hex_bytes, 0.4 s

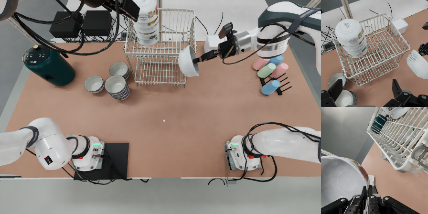R 172 510 442, -92 36 -14, 23 81 55, 7. L -112 249 396, 27 79 54, 88 3 -48, 89. Camera 936, -1 93 36, 100 2 0

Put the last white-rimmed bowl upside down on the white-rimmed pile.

8B66989B39088E683BFFF77687D7337387B065E000
